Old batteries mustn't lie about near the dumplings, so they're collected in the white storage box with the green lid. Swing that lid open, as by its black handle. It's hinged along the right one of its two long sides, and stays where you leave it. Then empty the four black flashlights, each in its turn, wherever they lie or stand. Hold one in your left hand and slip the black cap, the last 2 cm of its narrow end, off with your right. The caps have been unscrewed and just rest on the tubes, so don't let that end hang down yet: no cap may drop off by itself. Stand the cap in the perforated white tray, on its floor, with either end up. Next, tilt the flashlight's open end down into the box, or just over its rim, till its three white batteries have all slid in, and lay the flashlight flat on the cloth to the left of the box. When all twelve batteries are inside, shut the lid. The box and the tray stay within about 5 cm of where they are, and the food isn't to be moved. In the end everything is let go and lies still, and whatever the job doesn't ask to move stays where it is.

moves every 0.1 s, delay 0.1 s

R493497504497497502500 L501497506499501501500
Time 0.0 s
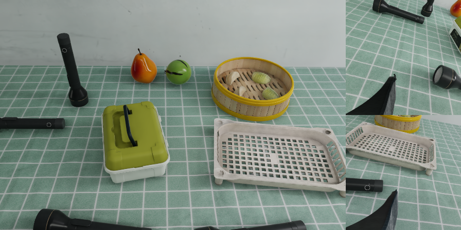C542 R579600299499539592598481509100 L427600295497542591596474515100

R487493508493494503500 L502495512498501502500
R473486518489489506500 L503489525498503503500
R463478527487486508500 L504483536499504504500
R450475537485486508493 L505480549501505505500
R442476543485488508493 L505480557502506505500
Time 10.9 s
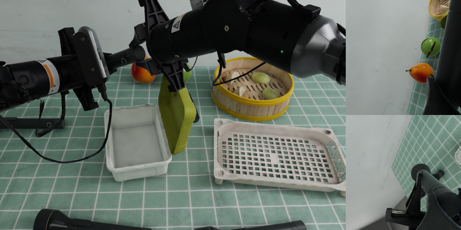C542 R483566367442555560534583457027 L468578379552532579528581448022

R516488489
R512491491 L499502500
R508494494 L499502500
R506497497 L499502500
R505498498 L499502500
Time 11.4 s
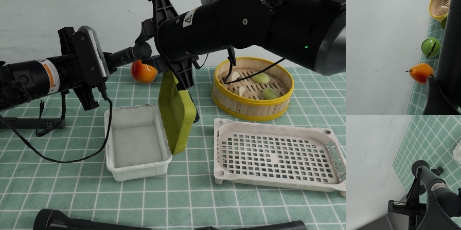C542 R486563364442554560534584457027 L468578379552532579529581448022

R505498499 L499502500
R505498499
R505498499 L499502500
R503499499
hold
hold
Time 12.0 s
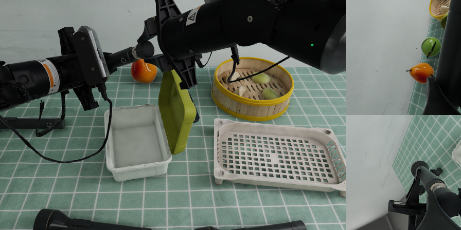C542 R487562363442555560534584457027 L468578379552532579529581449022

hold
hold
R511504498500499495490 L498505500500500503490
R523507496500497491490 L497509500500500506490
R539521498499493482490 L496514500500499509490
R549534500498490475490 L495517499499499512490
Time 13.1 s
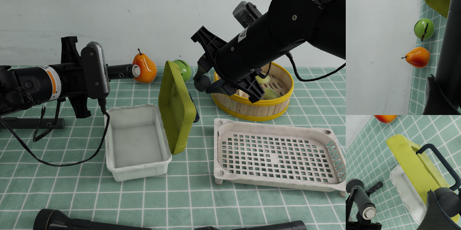C542 R514580363462580547575556466027 L464585379542542581512585449022

R548571501491479470490 L495526499498501517490
R547572501491479470490 L495527499498501517490
R547572501491478471490 L494528498497501518490
R544569500491479474490 L494528498497501518490
R541565500491480477490 L493527499497500517490
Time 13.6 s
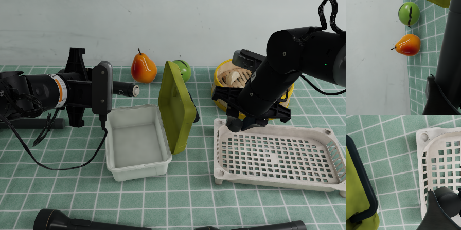C542 R532607364484595529597520487027 L462592378531551580493585449022

R530554500493485483490 L490531499497501522490
R520544500495490488490 L488535499496501527490
R510533502498495493490 L487533499496500536490
R505525503500497497490 L488527499497501543490
R503517503 L493511501499502547490
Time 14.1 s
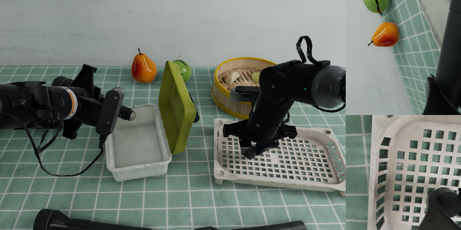C542 R542625363498598519600502502027 L458603378512562578465576445022

R502510503 L496498502500501547490
R501507502500500499518 L498493501500500540490
R501506502500500499518 L498493500500500534490
R501506502500500499515 L497497500500499521490
R501506502 L496500501500500512490
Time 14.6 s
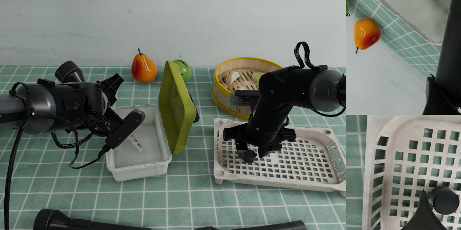C542 R542627363498598519600501503042 L458602377481560578430547447022

R501498501 L497496502500500507490
R500488500 L498491503500500505490
R497477499501503502500 L498486503500500504490
R495468499502505505500 L499484501500500503490
R489461500503510511500 L499486500
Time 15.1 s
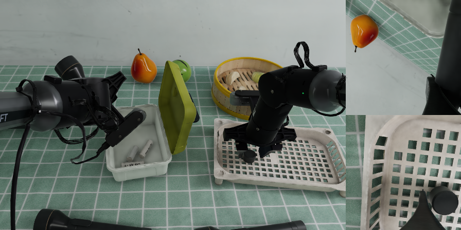C542 R543626363499598519600501503043 L458600378478560577428543446022

R484458500504515517500 L498489500501500503490
R483461501504516519500 L498493501
R484465501503515518500 L499496501
R486473500502513515500 L486496494497497501490
R488477500502511512500 L474495486494494499490
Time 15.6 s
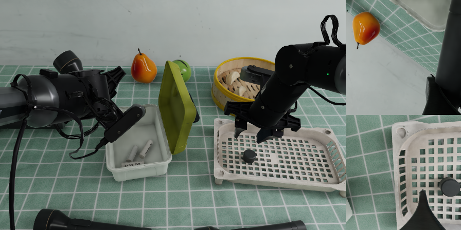C542 R538612364484596525597519487043 L458597377478560577427542446022

R491481500502509510500 L453502474487487496490
R492484500502507509500 L437513465481481495490
R494488500501505506500 L429528460476479494490
R496492499501503504500 L430540457472479493490
R498494499500502503500 L433547456471480492490
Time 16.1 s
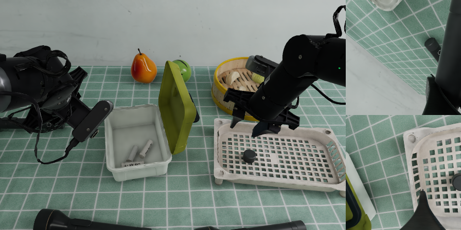C542 R535607364478593528593529478043 L438600367470576558445536424022

R497494499 L436549455470481491490
R498494499 L440552455471482490490
R498494499 L444553456471484490490
R498495499 L458547466478489492490
R499497500 L471541475483493494490
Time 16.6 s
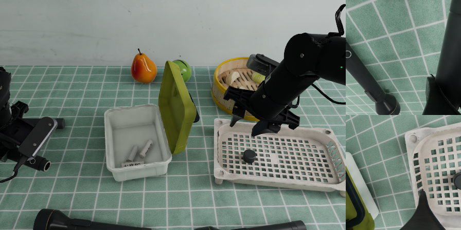C542 R535606364476593529592531477043 L413617350473595518473510404022

L485533486490497497490
L493528491494499499490
L497519495497500500490
L497514496
L498510496497500501525
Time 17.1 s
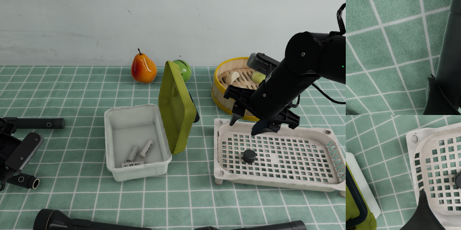C542 R535606364476593529592531476043 L408626346476597508477502403022

L498509496497500501525
L498509496497500501520
L497509496497500501500
L498507496
L498505497
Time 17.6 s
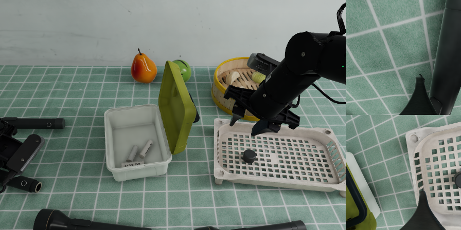C542 R535606364476593528592531476043 L408627346476597507478501403045

L499503498
L499502498
L500501498
hold
hold
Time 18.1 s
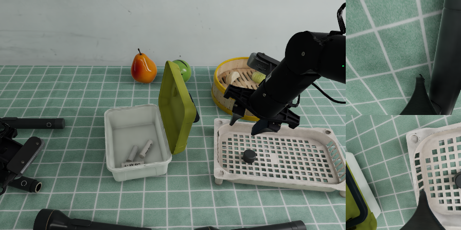C542 R535606364476593529592531476043 L408628345476597505477500403045

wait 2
L501486501
L503472501
L506461523507494503500
L509454544513488505500
L512460564520482507493
L512471573522480508493
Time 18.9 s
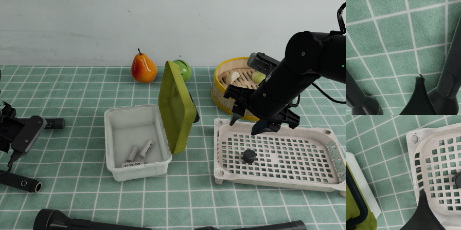C542 R535606364476593529592531476043 L409618354472595512485508401044

L510484566520481507500
L508489558519483506500
L502497540513488505500
L498503528509492503500
L498503515504496502500
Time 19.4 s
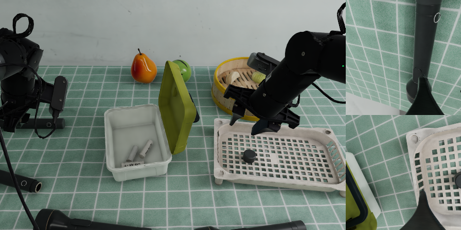C542 R535606364476593529592531476043 L412614378459587527505532405039

L499500508502498501500
L501496504
L501495503
L502495503
L502495502
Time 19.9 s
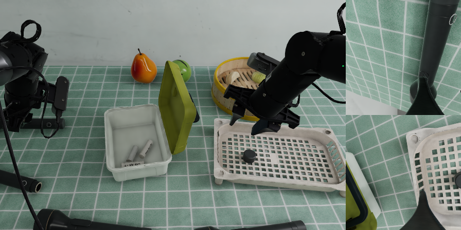C542 R535606364476593529592531476043 L411616380457586527507533406039

L502496502
L501498500
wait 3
L494509504
L488520508
L484528511
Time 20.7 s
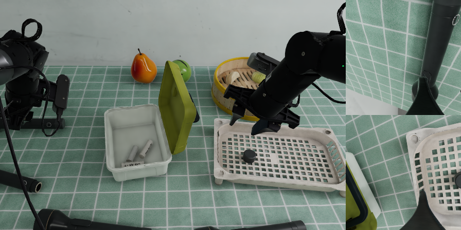C542 R535606364476593529592531476043 L411616381457586527507534406039

L481532512
L483526512
L487519511
L492510508
L495504506
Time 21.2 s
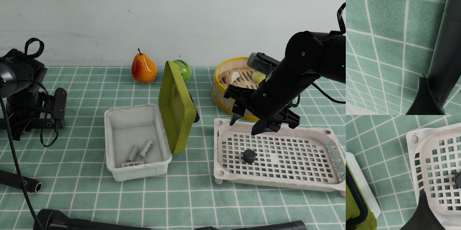C542 R535606364476593529592531476043 L406627384456586526508532406039

L496501504502500500461
L497500504502500500461
L497501503502500500476
L497501502502500500479
L497501502501500500479
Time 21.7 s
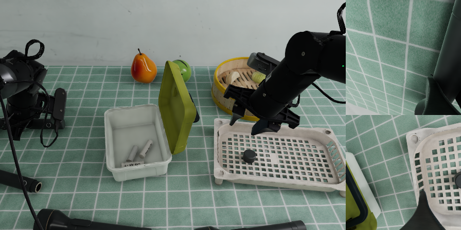C542 R535606364476593529592531476043 L406627385456586527508533406021

L498501501501500500479
R494492497500502503500 L500490499501500493490
R489483494500504507500 L503479498502500487490
R480469490499508512500 L522464493507500482490
R473458488498510516500 L541452488512499479490
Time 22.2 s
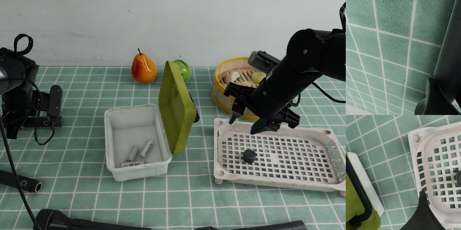C542 R534603363473592529590534474043 L405625384463588528511534407021

R465451485498511520500 L558446484517499481490
R460447483497512522500 L568444483521499483490
R456447482497511523500 L572446480523500485490
R454448482496511524500 L571447478523501487490
R452450481495510524500 L568447477523503487490
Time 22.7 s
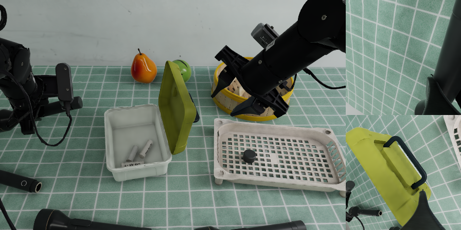C542 R520584358455583532572555458043 L426608375482587545523548415021

R451451481495509524500 L567446475524504486490
R453452483495509523500 L565445474524506485490
R455453484495508523500 L564444472524507484490
R461459488496507520500 L557448475521508484490
R467465491497506517500 L549453477519508485490
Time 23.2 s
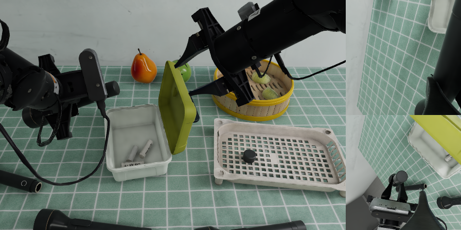C542 R502567351436569533547569445043 L452591363500573568529565430021

R474478495499505512500 L538462483515507488490
R477487499500503508500 L530468486512506490490
R485492501501502505500 L519476493508504494490
R491495501501501503500 L511482496506502496490
R495499502 L507486499504502497490
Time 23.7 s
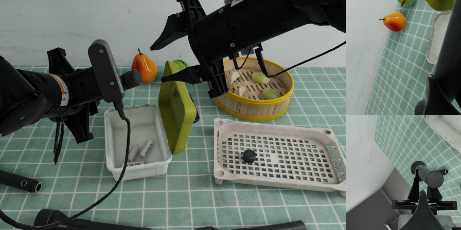C542 R493560349429562535535573442043 L463582357512562577533571438021

R496500502 L506487499504502498490
R496500501 L506486500504502498490
R496500501 L505487500504502498490
R497500501 L505489500503501498490
R498501501 L504492500
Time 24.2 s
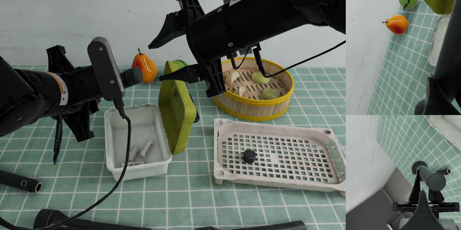C542 R492560349429561535534574442043 L464580357514560579534572439021

L503495500
L501497501
L500497501
hold
hold
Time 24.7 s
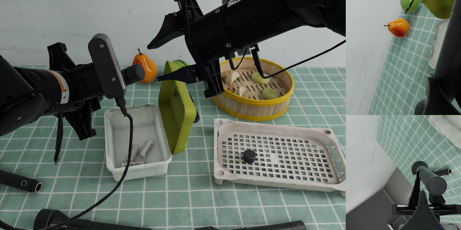C542 R492560350429560535534574442043 L465578357515559579534572440021

hold
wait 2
R492505503
R485510506
R480513507499500500500
R480513507
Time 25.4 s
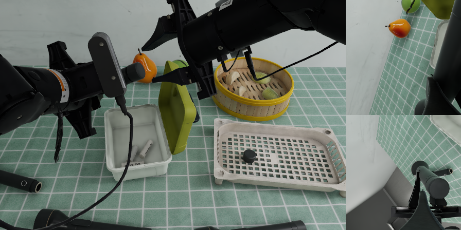C542 R489562350428560535534574441043 L465578357515559579534572440021

R484510506
R488508505
R495504504502500499460
R499502504502500499460
R501500503502500498471
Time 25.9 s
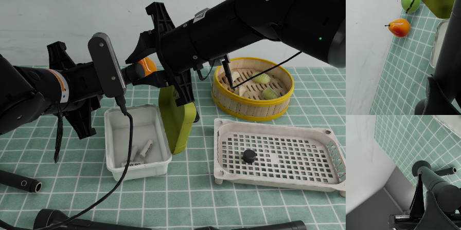C542 R483566351428560534533573440028 L465578357514559579534572440021

R502500503502500498474
R502500503501500499474
R502500502501500499474
R505498501
R508496500
R511494498
R516491496
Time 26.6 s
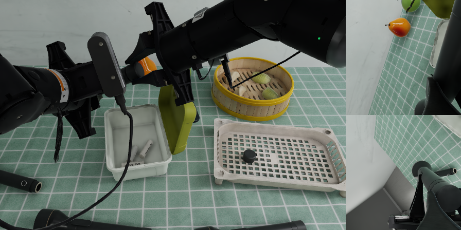C542 R482566352428560534533573440027 L465578357514559579535572440021

R520488495
R522487495
R516491496
R509496495
R504500494
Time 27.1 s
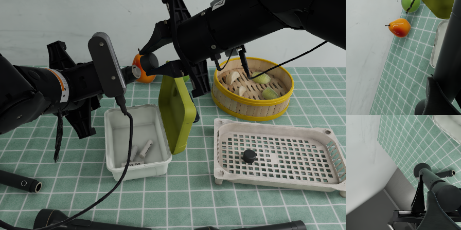C542 R488561352429560536533574442027 L465578357514559579534572440021

R503501494
R503501494
R502500494
R502499496
R501499497
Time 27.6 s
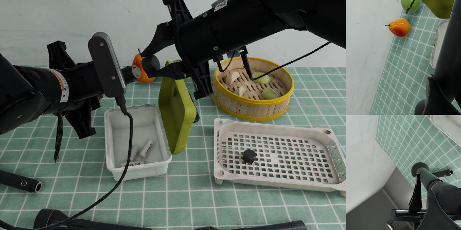C542 R489562351429561535534574442027 L465578357514559579534572440021

hold
hold
hold
hold
R513504502501499496490 L498505503499501503490
R526507503501498492490 L497508506498501506490
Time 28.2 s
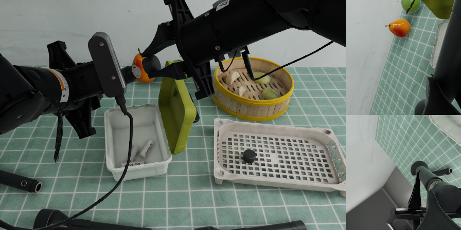C542 R489562350429561534534573441027 L465578357514559579534572440021

R544522509502495484490 L495512509498501509490
R556535515503494477490 L494516512497501512490
R563548519504492472490 L491519513496501514490
R565555520503491469490 L489521515495501515490
R564562521502489468490 L488521515495501517490
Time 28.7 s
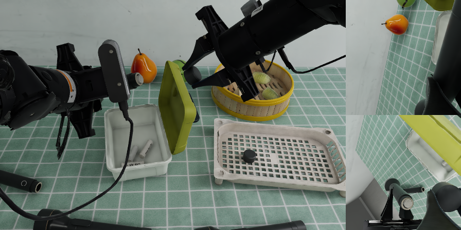C542 R508571355442575532554565447027 L464582360510562578523574437021

R562567520500488468490 L488521515495502517490
R561569520499488469490 L487521515495502517490
R560570520498487469490 L487521515495502517490
R559569519498487469490 L487521515495501518490
R558569519497486470490 L487521514494501518490
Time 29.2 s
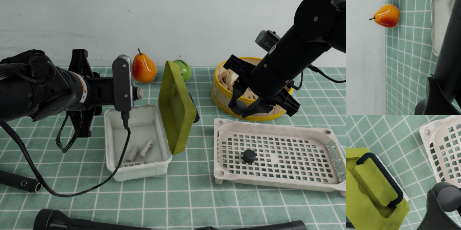C542 R532595363471592525583537459027 L462589366501567574505574433021

R556567518497486472490 L486521514494501518490
R553565519498486474490 L486521514494502518490
R540555515499489480490 L483526518494503522490
R528546512500492486490 L481530522492504527490
R515534508501495492490 L481527525492506536490
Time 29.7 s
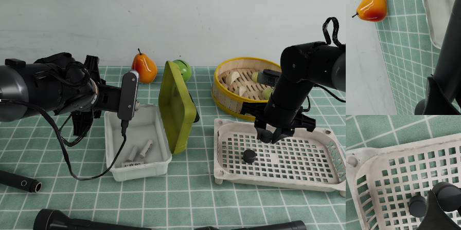C542 R552620368499598518596505474027 L458598373488570571485569429021

R507527506501497495490 L483522525492507543490
R504517505501498497490 L490507520493508547490
R503510504 L497496515495508548490
R502506503501499498518 L499490509496507541490
R502505503501500498518 L498489505497505535490
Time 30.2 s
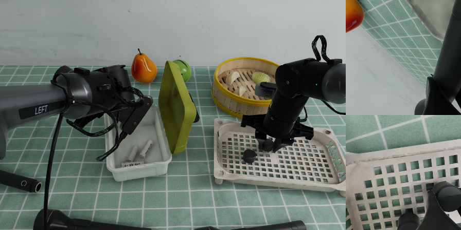C542 R554627369503598518597501477027 L457603383461561569443544430021

R502505502501500498514 L495493501498501523490
R502505502 L493496499498499514490
R501498501 L492494498499498508490
R500490500 L492491497499497505490
R501480501501500502500 L492487497499497505490
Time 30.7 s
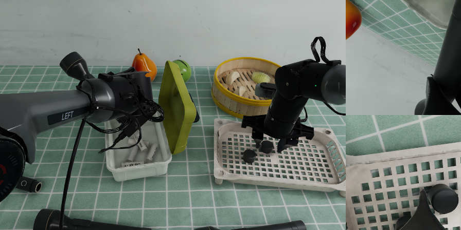C542 R555628370504598519597500478043 L458601384453553571432530433021

R501471504502501504500 L492483496499497504490
R494461505503501509500 L493485496499497504490
R488457504503501514500 L493488495499497503490
R484459501503500516505 L493493495499497503490
R481463498503500516505 L493496495499497503490
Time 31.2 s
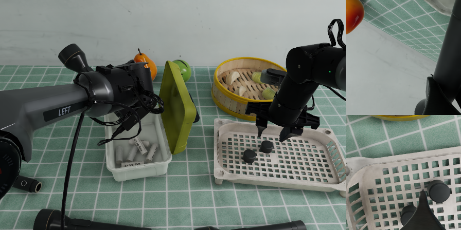C542 R554618371496598521597509477044 L458597385453552571431529434021

R483469497502500514500 L479498490493495500490
R484474497501499512500 L464499486488495498490
R488478497501499509500 L443509479481492494490
R489480498501499508500 L427521475476491492490
R492483499501500506500 L425539472472489490490
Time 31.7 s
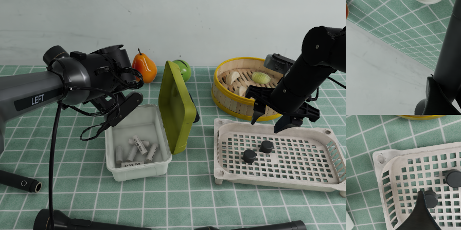C542 R548610370481596522594524477047 L448596381453562563435525428021

R495487500501500504500 L429551470471490488490
R497489500 L438558470472490487490
R498490501 L443562470473491487490
R498490501 L458559475478493490490
R498490501 L471552480484496493490
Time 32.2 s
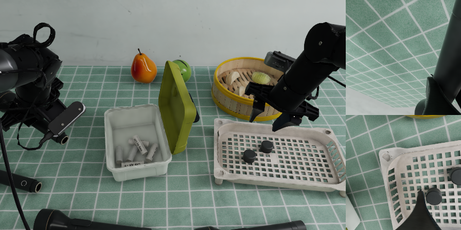C542 R547608369479595522594526477047 L420614372460586531451508413021

R498491500 L486539487490498496490
R499494500 L496532491493500498490
R499498500 L499522492495500499490
L499516492495500500490
L498511492496499500525
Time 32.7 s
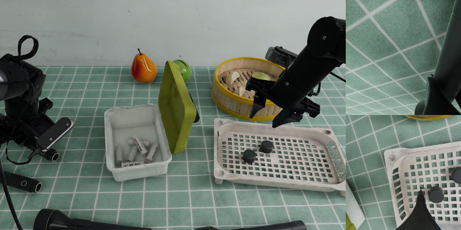C542 R547606370477595523593528478047 L415625370464590523453503412021

L498510492496499500525
L498509492495499500520
L498510491495499500500
L498509491495499500500
L499508493496499500500
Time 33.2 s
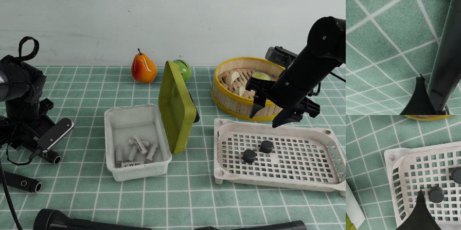C542 R547606370477595523593528478047 L415625370464590523452504412045

L499506494497499500500
L500503496
L500501498
hold
hold
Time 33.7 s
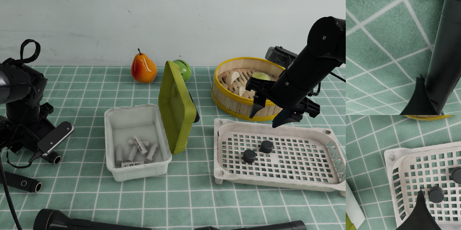C542 R547606370477595523593528478047 L415627368464591520453501412045

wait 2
L504486497
L509472493
L528466477500495496500
L547465464501491492500
L562474451501488489510
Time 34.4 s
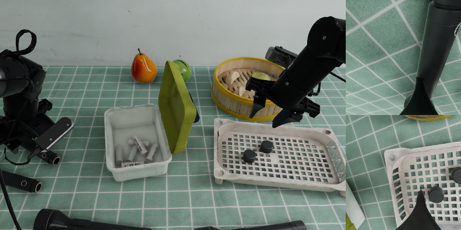C542 R547606370477595523593528478047 L418621363464592518456500410045

L567481445501486487510
L565485441501485486511
L564486440501484486506
L561487438500484486500
L560489436500485486500
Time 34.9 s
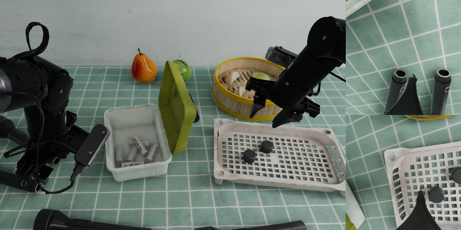C542 R547606370477595523593528478047 L444614340477597511473505404060

L553492440499487487500
L546494446499488488500
L532501462500491491500
L522507476501493493500
L512505490502496496500
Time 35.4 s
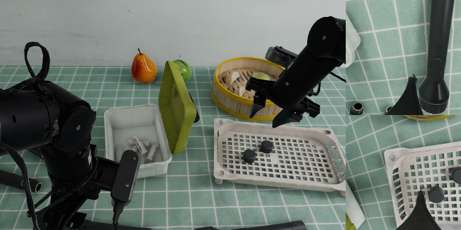C542 R547606370477595523593528478047 L462613317489599505489504401060

L509501499503498497500
L506497503503499497500
L505496503503499497500
L505496503503499498500
L504496503503499498500
